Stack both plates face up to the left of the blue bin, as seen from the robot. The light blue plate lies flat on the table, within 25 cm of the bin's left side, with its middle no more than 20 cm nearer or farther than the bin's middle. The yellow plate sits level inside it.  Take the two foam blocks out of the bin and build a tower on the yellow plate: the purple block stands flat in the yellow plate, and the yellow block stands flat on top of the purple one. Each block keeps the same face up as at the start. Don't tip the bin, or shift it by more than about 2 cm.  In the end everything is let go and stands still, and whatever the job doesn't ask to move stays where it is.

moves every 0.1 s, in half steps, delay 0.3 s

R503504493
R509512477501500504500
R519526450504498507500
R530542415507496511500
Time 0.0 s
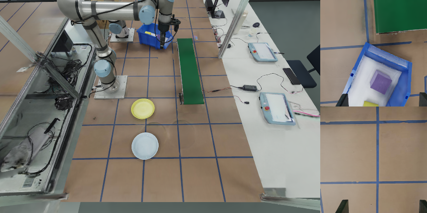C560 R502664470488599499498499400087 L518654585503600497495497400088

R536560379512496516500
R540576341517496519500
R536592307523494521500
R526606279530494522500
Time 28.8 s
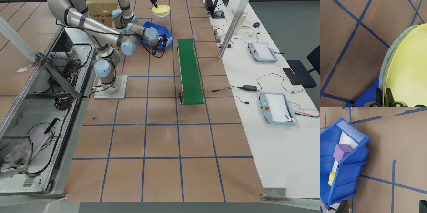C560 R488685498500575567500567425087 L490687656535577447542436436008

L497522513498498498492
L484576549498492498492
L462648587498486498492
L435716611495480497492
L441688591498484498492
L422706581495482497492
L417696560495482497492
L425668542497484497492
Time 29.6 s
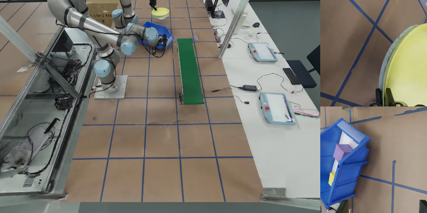C560 R488685498500575567500567425087 L486701665538576448545435438008

L444622525498488498492
L464576512500492498492
L480540504
L490520500
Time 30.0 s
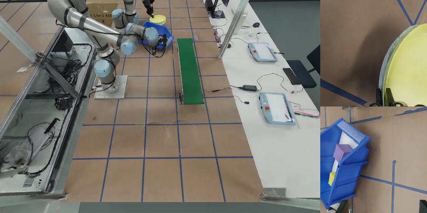C560 R488685498500575567500567425087 L477724674543575449548434443008

L496510499
L498506498
hold
hold
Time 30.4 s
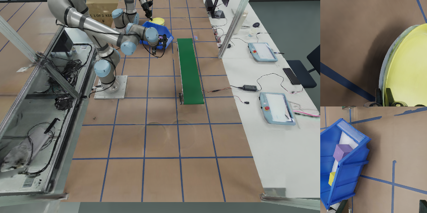C560 R488685498500575567500567425087 L474731675544575450549434444008

hold
hold
hold
L500506500
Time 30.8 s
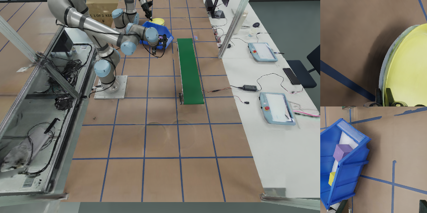C560 R488685498500575567500567425087 L473732675544575451550434444008

L500514500
L500520498
L500524498500500502492
L500524498
L500524500503500503492
L500516498503500503514
L502510498502500502511
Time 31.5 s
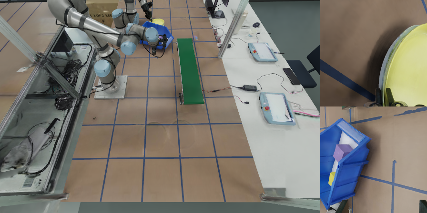C560 R488685498500575567500567425087 L473734675544575451550434444008

L502504498500500502518
L503500497500500502518
L502496498500500500512
L500492500500500500508
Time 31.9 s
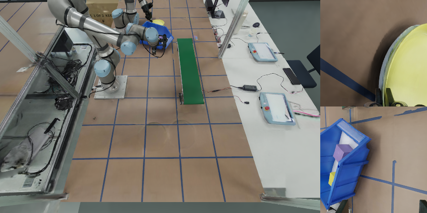C560 R488685498500575567500567425087 L473736675544576451550435444012

L495484505500500500507
L492478510500500500507
L487474515500500500510
L484470518500500500510
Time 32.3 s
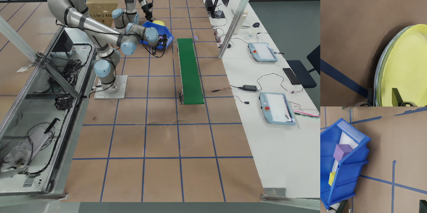C560 R488685498500575567500567425087 L473736674543576451551435444027

L482470520500500500521
L482468520500500500520
L482468520500500500530
L482468520500500500529
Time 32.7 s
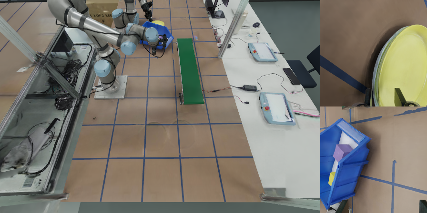C560 R488685498500575567500567425087 L472733676543576451551435444035

L483468522500500500532
L481468523500500500529
L486474518500500500517
L491482512502500500515
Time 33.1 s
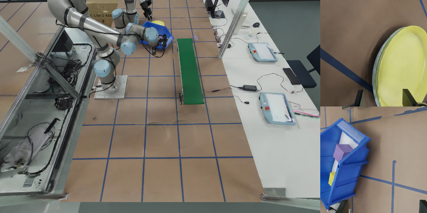C560 R488685498500575566500566425087 L470729678544575451551434444059

L494490508
L497494505
L498496502
hold
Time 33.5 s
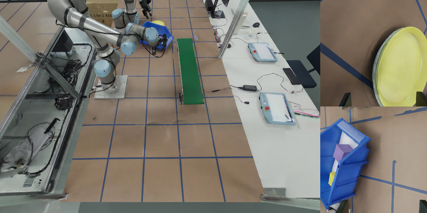C560 R488685498500575566500566425087 L469726680544575451550434444082

hold
hold
hold
hold
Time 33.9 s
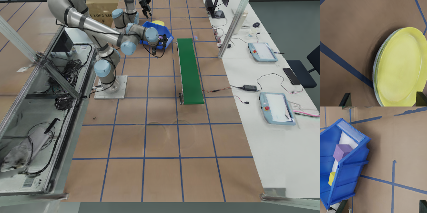C560 R488685498500575566500566425087 L468726680544576451550435444082

hold
L502500498500502502500
L510498490501508504500
L521494475504516507500
L534488459506524509500
L548480440509534512500
L560472423514544515500
L570466404518552516500
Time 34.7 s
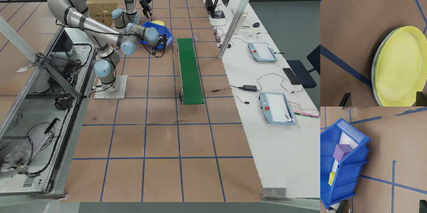C560 R488685498500575566500566425087 L469725679541577451550436442082

L579458386522560517500
L585450368529566518500
L587440351533570517500
L585432335536574514500
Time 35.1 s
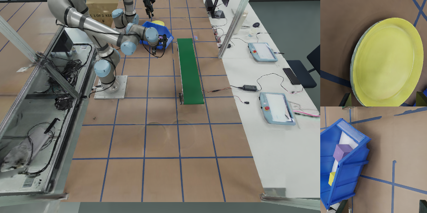C560 R488685498500575566500566425087 L476722671528581449543442431082

L582424321540576512500
L575416308541576507500
L565410299542576503500
L553404291541574499500
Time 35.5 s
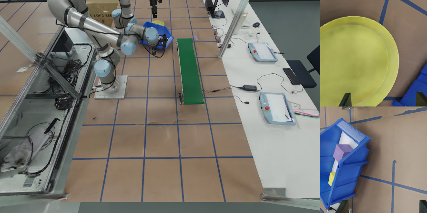C560 R488685498500575566500566425087 L486716654508589455524454414082

L540400288540572495500
L526400289539568491500
L512400292536564488500
L500402303533560484500
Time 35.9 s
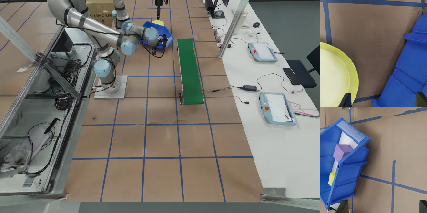C560 R488685498500575566500566425087 L495706631493595471496470405082

L489406316529554483500
L483414336523548483500
L478426359519540483500
L478440386513532487500
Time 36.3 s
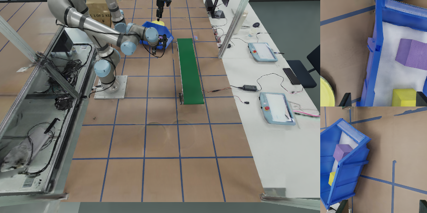C560 R488685498500575566500566425087 L497694606492599488468486406082

L481456418510522490500
L486472448506514492500
L491484469503508495500
L496492484
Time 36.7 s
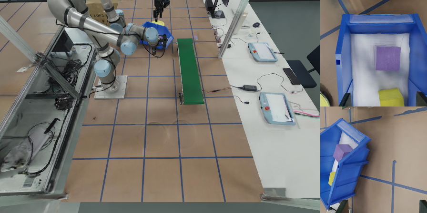C560 R488685498500575566500566425087 L495684589497600498452497413082

L498496492
L501498496
hold
hold
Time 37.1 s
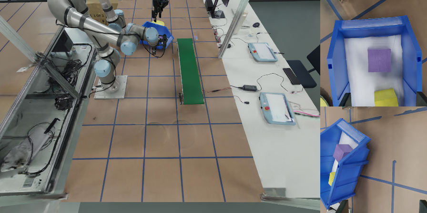C560 R488685498500575566500566425087 L494682584500600500448499415082

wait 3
L504518499
L514562497
L523622493
L523680491
L516716488
L504718489
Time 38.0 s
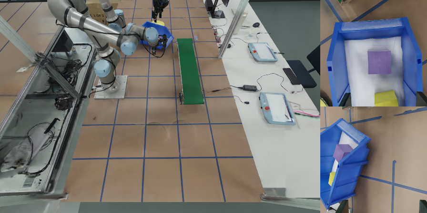C560 R488685498500575567500567425087 L495684583500600500447500415082

L492682492
L488626494
L489576496
L491542498
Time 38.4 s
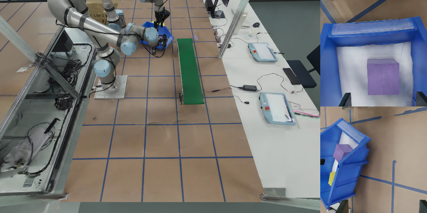C560 R488685498500575567500567425087 L497707582500600500447500415082

L496522499
L496510499
hold
L500496500
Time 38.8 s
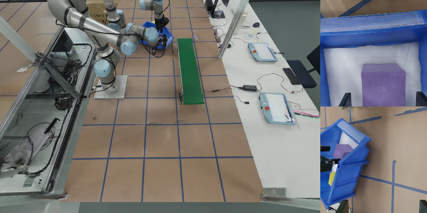C560 R488685498500575567500567425087 L496719582500600500447500415082

L500492500
L502492500
L502492502
L502494502
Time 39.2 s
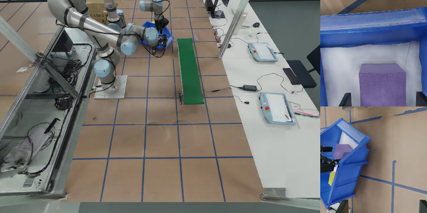C560 R488685498500575567500567425087 L496720582500600500447500415082

L502496502
hold
hold
hold
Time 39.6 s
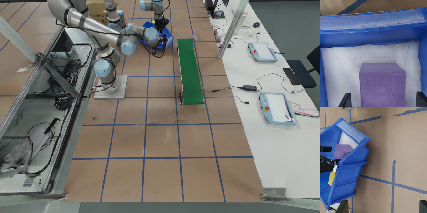C560 R488685498500575567500567425087 L496719582500600500447500415082

hold
L500512502
L503520503
L500528502
L500534502
L500536500
L498536500
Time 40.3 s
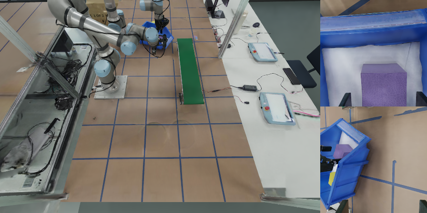C560 R488685498500575567500567425087 L496720582500600500447500415082

L498528500
L498520498500498502494
L497512497500498502494
L497506497500498502460
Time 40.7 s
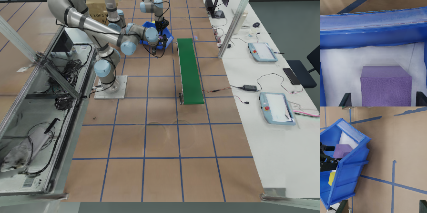C560 R488685498500575567500567425087 L497724582500600500447500415082

L497504497500500500460
L497502497500500500460
L498500498500500500460
L498500498500500500460
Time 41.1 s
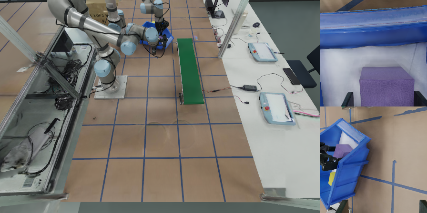C560 R488685498500575567500567425087 L496725582500600500448499415076

L498500498500500500460
L498488498500500500460
L500478498500500500460
L500470500
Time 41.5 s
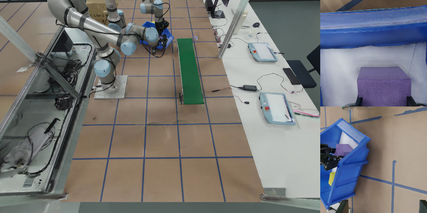C560 R488685498500575567500567425087 L496725582500600500448500415050

L502462500
L502460500
L502458500
L500468502
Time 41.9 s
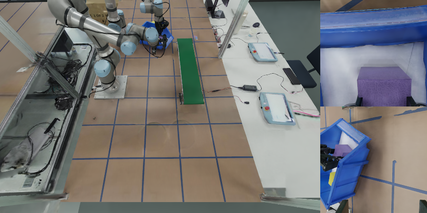C560 R488685498500575567500567425087 L496724582500600500448499415050

L500476502
L500486502
L502492502
L502496502
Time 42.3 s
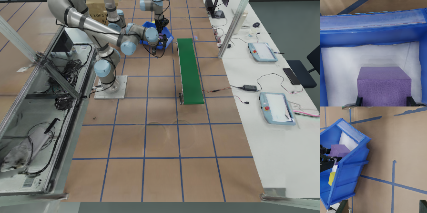C560 R488685498500575567500567425087 L496719582500600500448499415050

hold
hold
hold
hold
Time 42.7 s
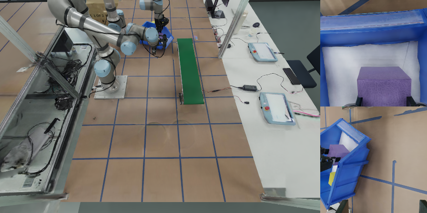C560 R488685498500575567500567425087 L496718582500600500448499414050

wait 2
L506484509500498500490
L519440530500492500490
L535378562500484500490
L537314592500478500490
L528272613500474498490
L517312593500478498490
L500318588500478498490
L491356568500484500490
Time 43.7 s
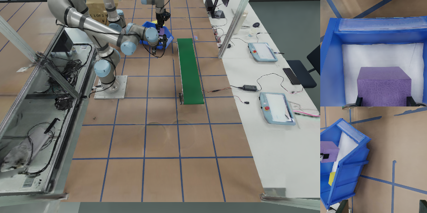C560 R488685498500575567500567425087 L500706588500600500453500412050

L488398548500488500490
L490434529500492500490
L493464516
L497482507
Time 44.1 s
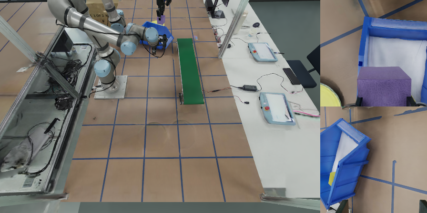C560 R488685498500575567500567425087 L501683599501600500461500408050

L498492502
hold
hold
hold
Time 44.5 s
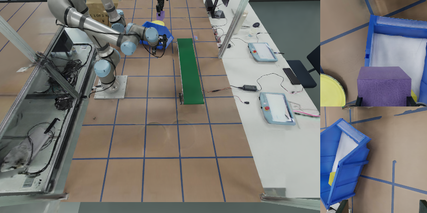C560 R488685498500575567500567425087 L500677602501600500463500407050

L504514518500496500490
L515552564500484500490
L520604631500466500490
L513660702500448500490
L507642677500454500490
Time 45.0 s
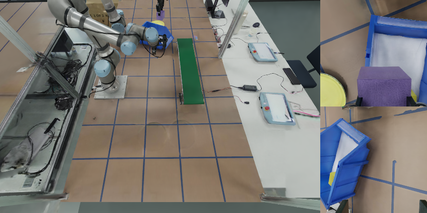C560 R488685498500575567500567425087 L500677602501600500464500407050

L481670714500444502490
L477628659500458502490
L450650684498448502490
L424658690498442500490
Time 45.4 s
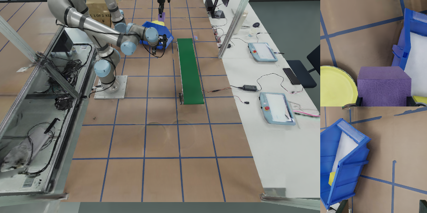C560 R488685498500575567500567425087 L502692621501600500480500402050

L432628653498454500490
L421622641500454500490
L430596606500464500490
L447568572500474500490
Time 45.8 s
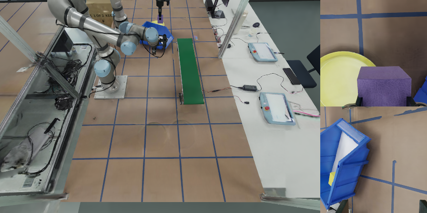C560 R488685498500575567500567425087 L498709643500600500502500400050

L465544543500484500490
L481526523500492500490
L490514510
L495508503
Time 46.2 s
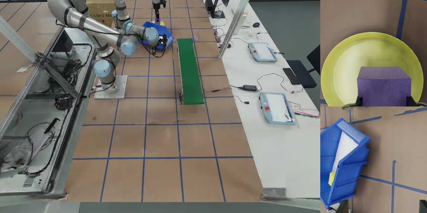C560 R488685498500575567500567425087 L490721657500600500518500402050

L496504501
hold
hold
hold
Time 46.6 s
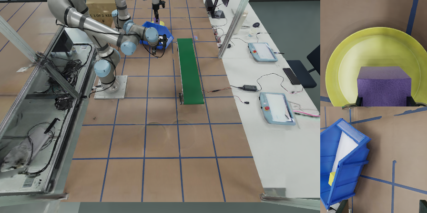C560 R488685498500575567500567425087 L488723659501600500520500402050

hold
L502508500
L502516500
L502522500
L502528502
L502526500
L502524500
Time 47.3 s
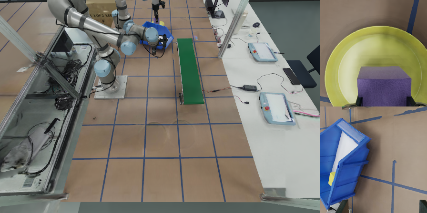C560 R488685498500575567500567425087 L488724659500600500520500402050

L500522500
L500522500
L500516500500500500532
L500510500500500500532
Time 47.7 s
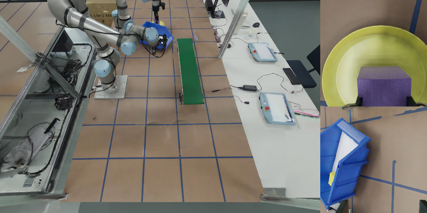C560 R488685498500575567500567425087 L488727659500600500520500402050

L500504500500500500532
L500500500500500500532
L502488500500500500526
L502478500500500500511
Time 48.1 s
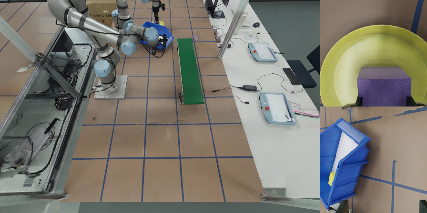C560 R488685498500575567500567425087 L488729659500600500520500402053

L500468500
L502460500
L502456500
L502454500
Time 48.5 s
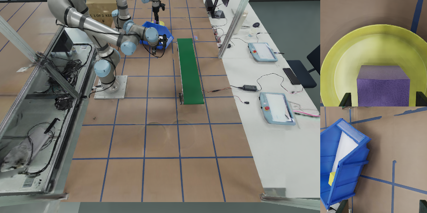C560 R488685498500575567500567425087 L488729659500600500520499402082

L502464500
L500474500
L500484500
L500492500
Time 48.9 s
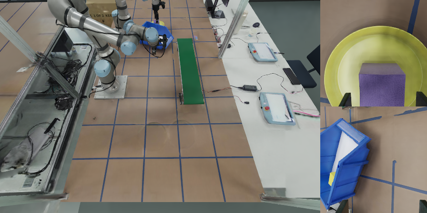C560 R488685498500575567500567425087 L488724659500600500520499402082

L502494500
hold
hold
hold
